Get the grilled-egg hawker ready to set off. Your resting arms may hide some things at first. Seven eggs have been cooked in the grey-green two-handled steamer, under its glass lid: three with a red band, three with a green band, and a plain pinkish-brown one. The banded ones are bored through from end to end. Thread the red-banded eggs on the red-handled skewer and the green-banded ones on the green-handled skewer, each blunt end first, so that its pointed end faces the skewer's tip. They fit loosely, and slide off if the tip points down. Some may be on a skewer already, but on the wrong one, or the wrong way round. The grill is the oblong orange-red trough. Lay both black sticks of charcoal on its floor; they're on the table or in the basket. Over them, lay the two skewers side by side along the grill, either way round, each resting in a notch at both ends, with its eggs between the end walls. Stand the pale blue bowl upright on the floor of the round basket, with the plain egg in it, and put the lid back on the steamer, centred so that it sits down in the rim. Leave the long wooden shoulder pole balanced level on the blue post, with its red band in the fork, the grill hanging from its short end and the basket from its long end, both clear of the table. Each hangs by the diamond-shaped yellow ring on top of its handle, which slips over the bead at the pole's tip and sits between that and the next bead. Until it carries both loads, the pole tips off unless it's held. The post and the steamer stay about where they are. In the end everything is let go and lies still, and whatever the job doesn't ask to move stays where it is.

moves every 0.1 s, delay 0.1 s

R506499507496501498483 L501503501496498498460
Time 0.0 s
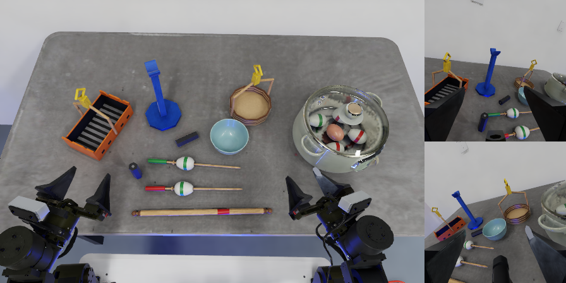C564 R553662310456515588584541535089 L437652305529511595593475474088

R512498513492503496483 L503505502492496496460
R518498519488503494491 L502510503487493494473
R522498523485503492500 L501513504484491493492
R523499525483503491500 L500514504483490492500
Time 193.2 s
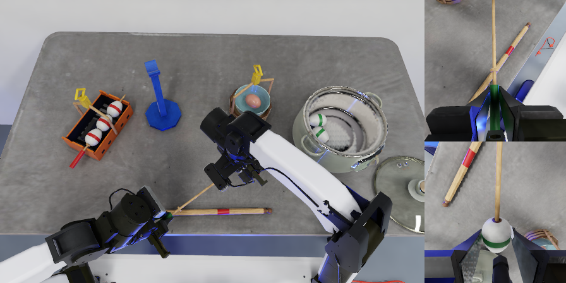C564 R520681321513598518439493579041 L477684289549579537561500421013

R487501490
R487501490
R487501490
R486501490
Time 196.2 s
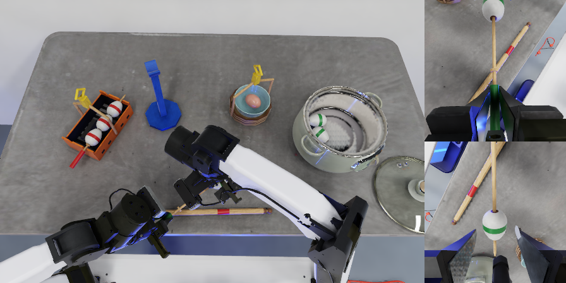C564 R508674312512598518443492582057 L476684289549579537561500421013

R534496516498517506500
R521501510499512505500
R520502512499512505500
R525502515499514507500
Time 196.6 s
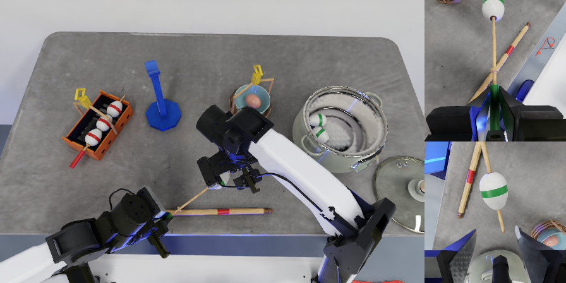C564 R520673317508599513462491592057 L476684289549579537561500421013

R521501513499511505500
R520500513500511505500
R524502514499514507500
R522501513500512505500
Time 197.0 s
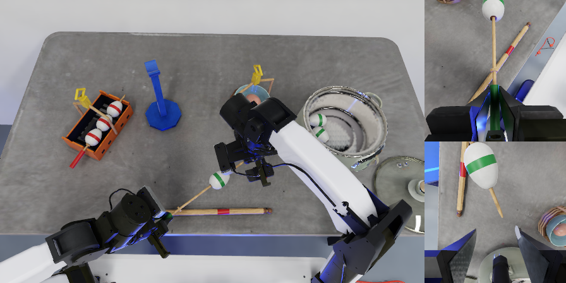C564 R530674323504599510481491598057 L476684289549579537561500421013

R521501513499512505500
R524502515499514506500
R521501513500511505500
R520500513500511505500
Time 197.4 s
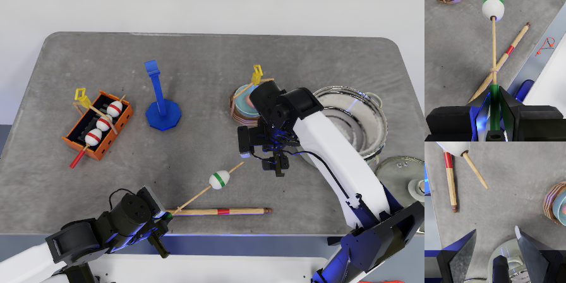C564 R540674329500600509497491600057 L476684289549579537561500421013

R525501515499514507500
R521501513499511505500
R520501513499511505500
R524501516499514507500
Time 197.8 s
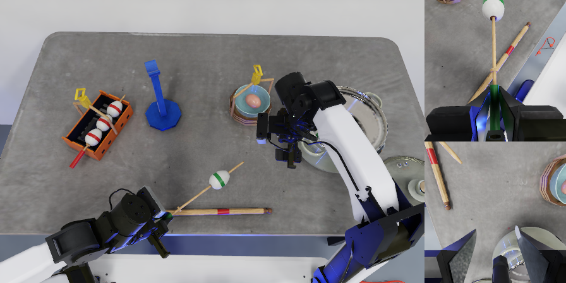C564 R548675333495600507512493599057 L476684289549579537561500421013

R521500513500512505500
R521501513500511505500
R524501516499513506500
R522501514499512504500
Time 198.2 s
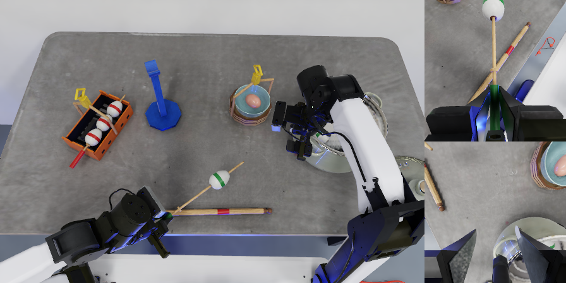C564 R558675339490599508531496595057 L476684289549579537561500421013

R521501513499512505500
R524501515499514507500
R521501512499511505500
R521501512499512505500
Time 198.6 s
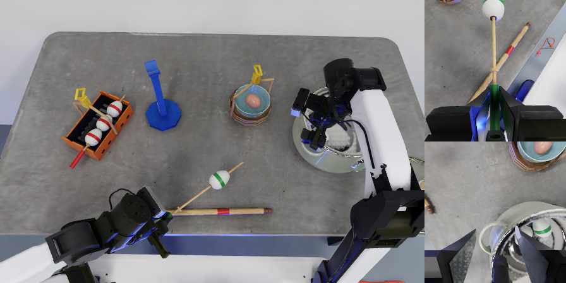C564 R568676345486599508546499589057 L476684289549579537561500421013

R524500516499514506500
R522501513499512505500
R522502512499512505500
R522502514499513506500
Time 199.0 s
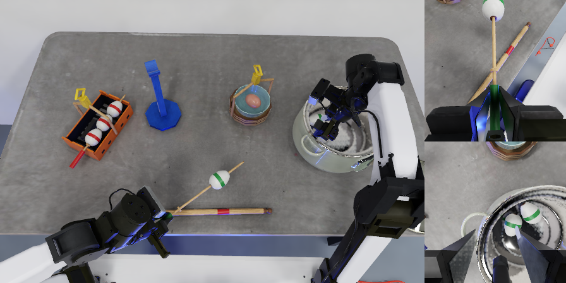C564 R576676350481598510559503581057 L476684289549579537561500421013

R521503512499511505500
R515509508497508504500
R509512506496506504500
R510515505495506503500
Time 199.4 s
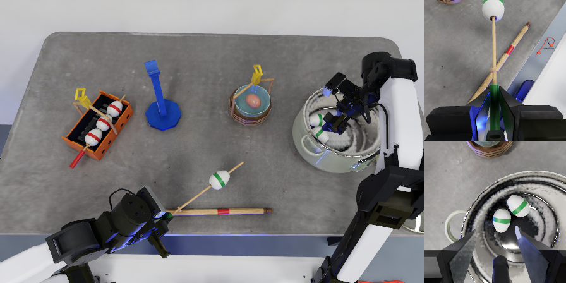C564 R583680354477597510569509572057 L476684289549579537561500421013

R508512505496505502500
R506509504497504502500
R503508502497502502500
R501507501498501502500
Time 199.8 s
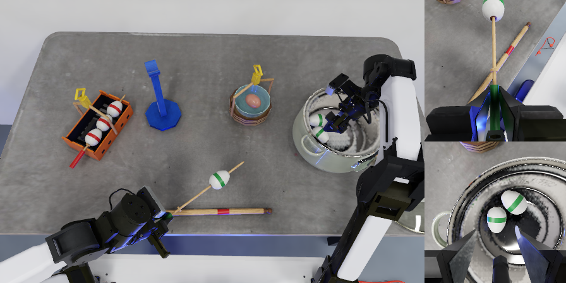C564 R586683355476597506572513568057 L476684289549579537561500421013

R500508500498500501500
R500508500498500501500
R500509501497500501500
R500507501
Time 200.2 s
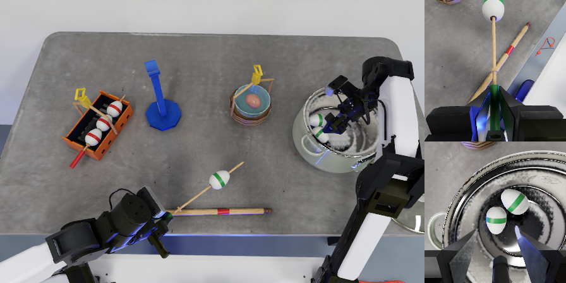C564 R586686355475597504572516567057 L476684289549579537561500421013

R500504500
hold
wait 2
R497509500500500500494
R495516500500500500494
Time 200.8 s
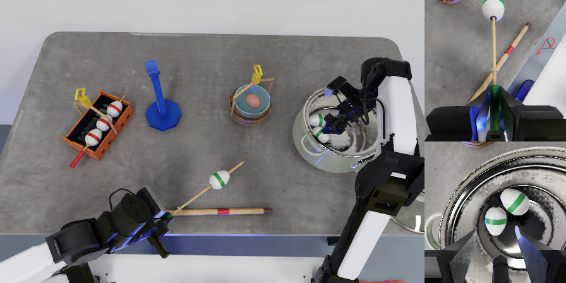C564 R586688355475597502572518567056 L476684289549579537561500421013

R496512501
R497508503
R497508502
R496510502
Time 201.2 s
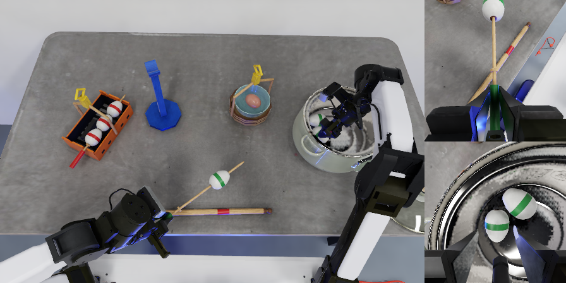C564 R584693355474597501572518567052 L476684289549579537561500421013

R497508502
R498503503
R498502502
R498504502
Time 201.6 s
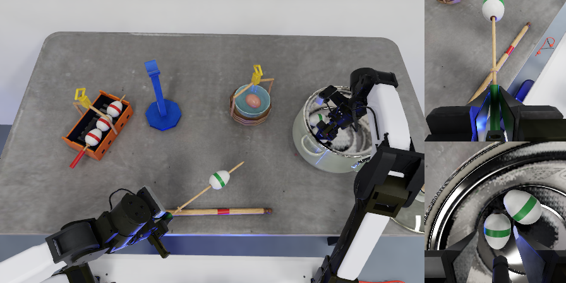C564 R583697355475597502572518567052 L476684289549579537561500421013

R498506501
R498506501
R498503502
R499499502
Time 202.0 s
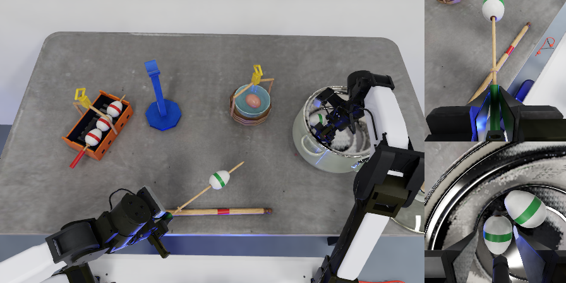C564 R583699355475597502572518567052 L476684289549579537561500421013

R499499501
hold
R500498501
R500498501
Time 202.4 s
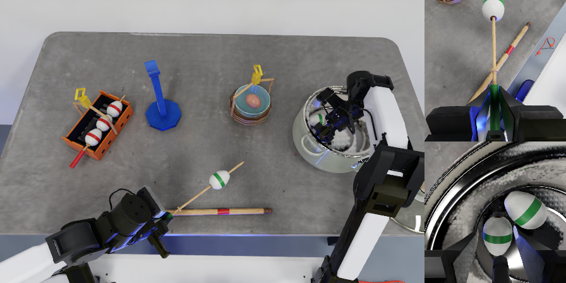C564 R583699355475597502572518567052 L476684289549579537561500421013

R500498501
R500498501
R499498501
R500498501
R500498501
R500498501
R500498501
R500498501
R499498501501500500460
R500498501501500500460
R500499501500500500460
R499500500500500500460
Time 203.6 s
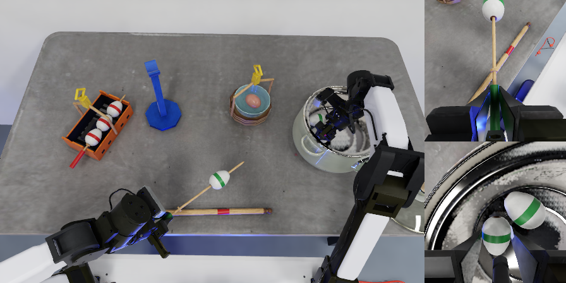C564 R583699355475597502572517567041 L476684289549579537561500421013

R499500500500500500460
R503489500
R506477500
R508462498502500500490
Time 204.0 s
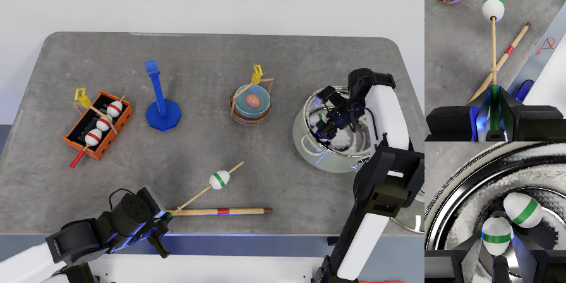C564 R584694356475597504573516566041 L476684289549579537561500421013

R507453496503500500490
R499449491506496499490
R492450487508492499490
R485466481506486499490
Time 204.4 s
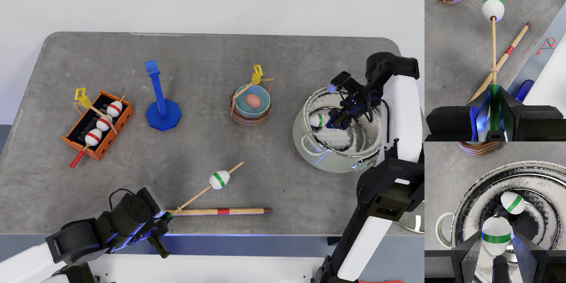C564 R585676354476597511571510570041 L476684289549579537561500421013

R480480477503481499490
R478490475501479499490
R479492476501478498490
R480494479502479498490
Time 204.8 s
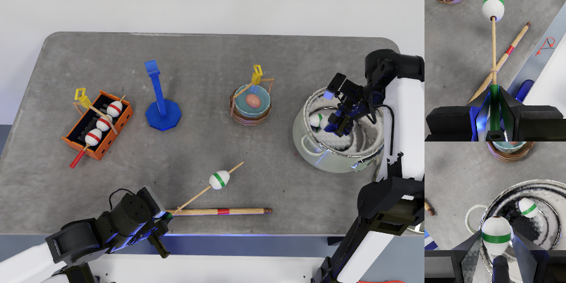C564 R578670346475597508555507583041 L476684289549579537561500421013

R480496480502479498490
R480498483502479497490
R480499485502479497490
R480500487502479497490
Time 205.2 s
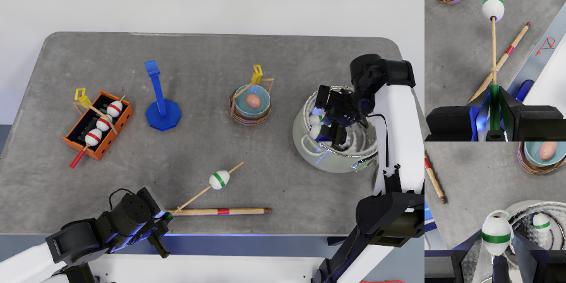C564 R569668339476597504531504595041 L476684289549579537561500421013

R480501488502479498490
R479502489502479498490
R479503490502479497490
R479504493503479497490
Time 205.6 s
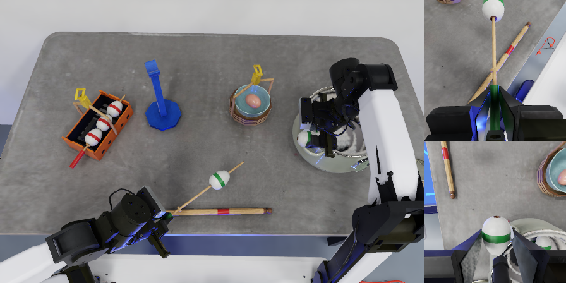C564 R560669334478598499502501600041 L476684289549579537561500421013

R480505495503479497490
R479507497502479498490
R479508498502479498490
R478511501502479497490
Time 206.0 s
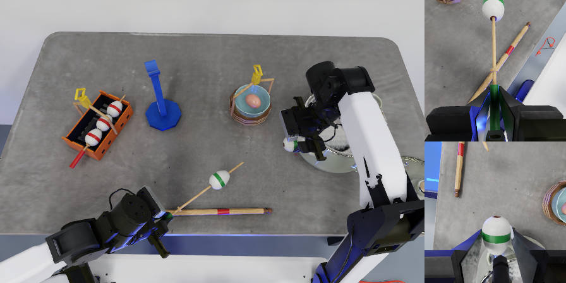C564 R551671333481598496475499597041 L476684289549579537561500421013

R478512503502479497490
R478514505502479498490
R478514506503480498490
R478511501502484498490
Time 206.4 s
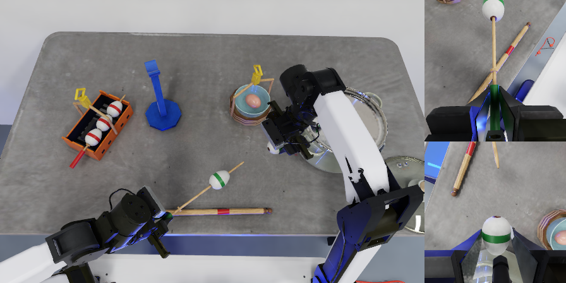C564 R542677334485599494451498587041 L476684289549579537561500421013

R480507496502489498490
R484505494501493499490
R487504495501495499490
R490503496501496499490
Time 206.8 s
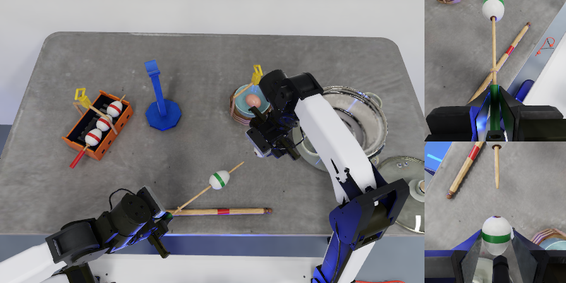C564 R535679332486599494442497581041 L476684289549579537561500421013

R493502496
R495501496
R495500495
R495500495
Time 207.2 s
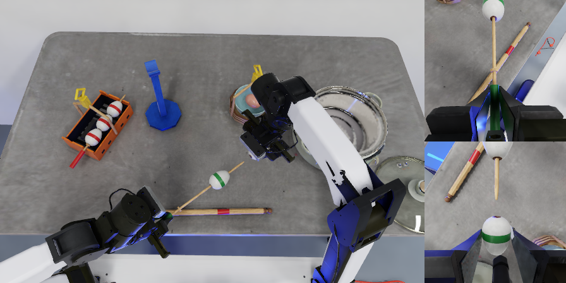C564 R531680331487599494438496579041 L476684289549579537561500421013

R495500495
R496500496
R499500498
hold
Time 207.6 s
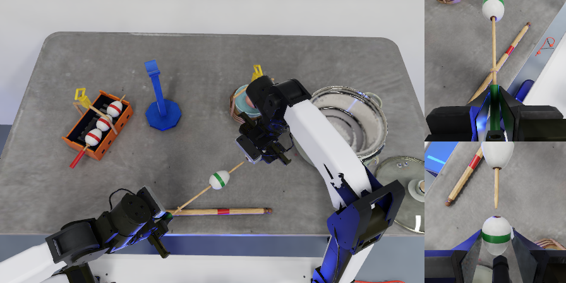C564 R530680329487599494438496579041 L476684289549579537561500421013

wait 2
R500500498500501499505
R498501496
R497501496
R497500497
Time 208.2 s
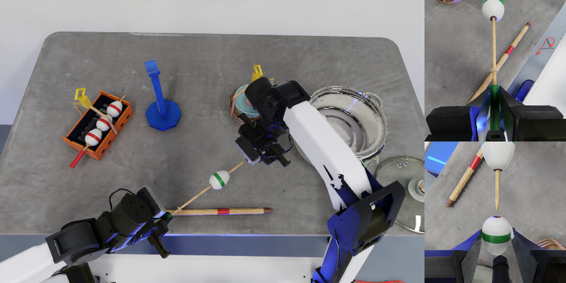C564 R529680329487599494439497579041 L476684289549579537561500421013

R497500498
R497500498
R497500498
R498500498
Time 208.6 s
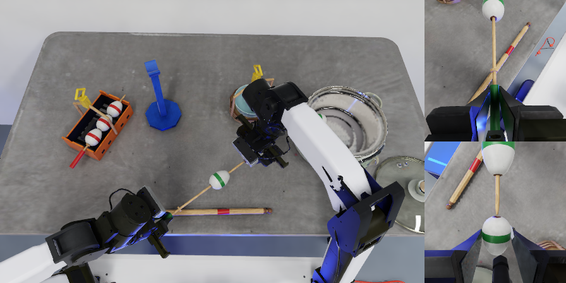C564 R528680328487599494439497579041 L476684289549579537561500421013

R497500498
R497500498
R496500497
R496500497
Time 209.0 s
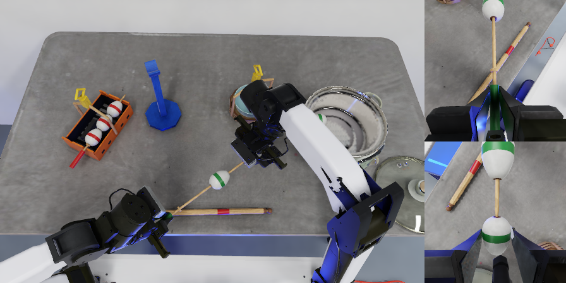C564 R527680327487599494439497579041 L476684289549579537561500421013

R494500496
R493500495
R492501494
R492501493
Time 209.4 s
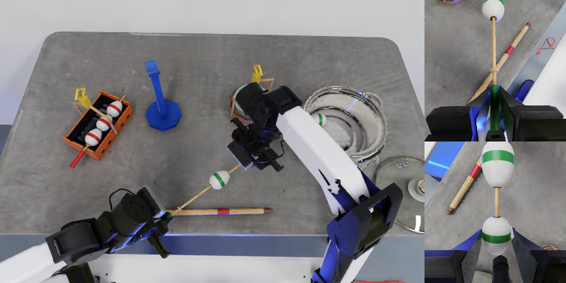C564 R525680325487599494439497579041 L476684289549579537561500421013

R489501492
R487500491
R486501490
R486501490
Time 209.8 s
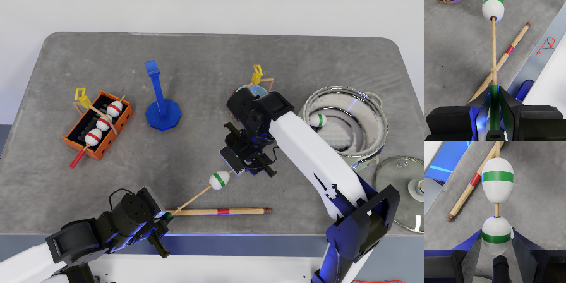C564 R521681322487599494439497579041 L476684289549579537561500421013

R486501490
R486501490
R486501489
R485501489
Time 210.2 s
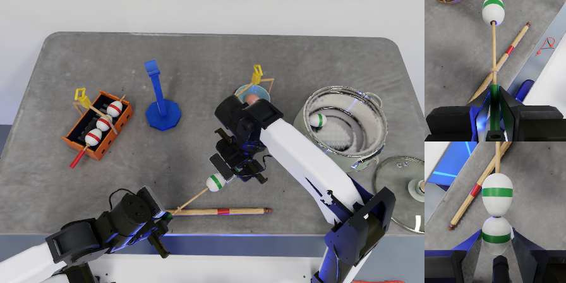C564 R515681318487599494439497579041 L476684289549579537561500421013

R486500490
R488501492
R490501494
R494501497
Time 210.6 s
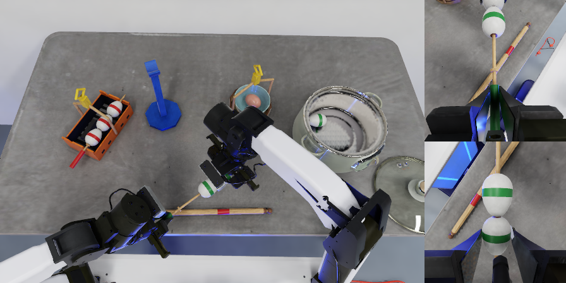C564 R510681314487599494439497579041 L477684289549579537561500421013

R495501497
R494501497
R492501495
R492501495
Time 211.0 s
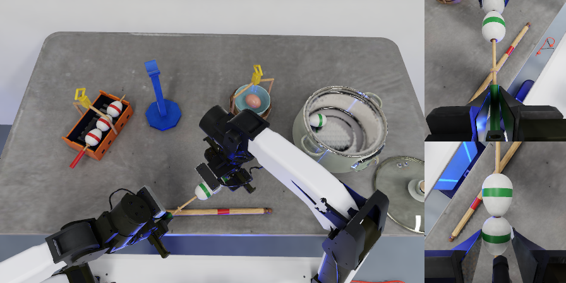C564 R509681313487599494439497579041 L477684289549579537561500421013

R493501496
R495501498
R497501500
hold
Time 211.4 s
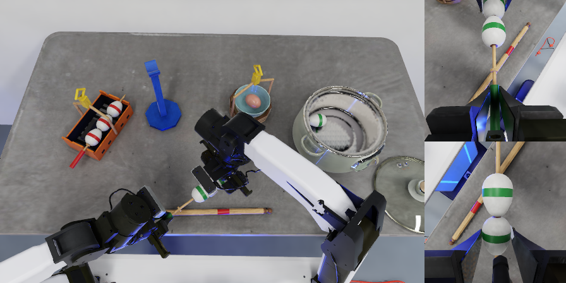C564 R507682311488599494439497579041 L477684289549579537561500421013

hold
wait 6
R500500499499500500517
R500500499499500500517
R500500499499500500511
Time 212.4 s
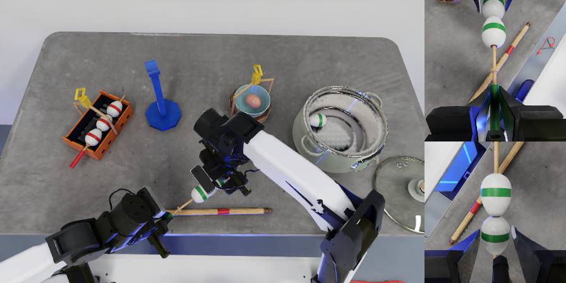C564 R506682312487599494439497579056 L476684289549579537561500421013

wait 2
R502501499
R502501499
R503488500
R506475501
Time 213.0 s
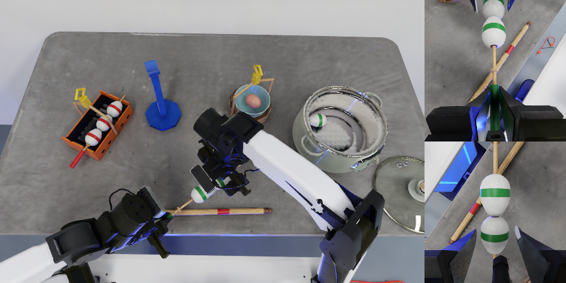C564 R506681312487599494439497579057 L476684289549579537561500421013

R513472504499509500500
R519477507497516499500
R520485509496520499500
R519492508496521500500
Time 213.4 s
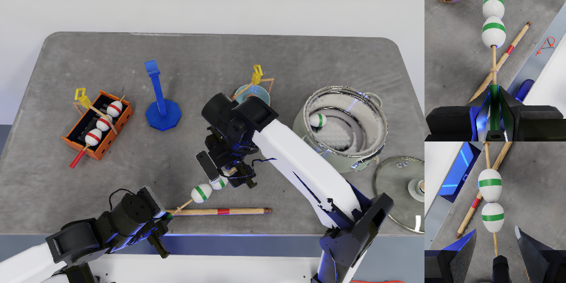C564 R511671315485599495453497588057 L476684289549579537561500421013

R518496508496522500500
R517495508496522500500
R516496508496522500500
R516495509497522500500
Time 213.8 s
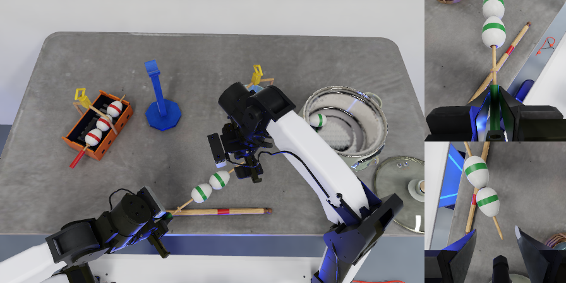C564 R516669318484599495475501597057 L476684289549579537561500421013

R517495510497522501500
R517495509497522501500
R517496509497522501500
R516496509497522500500
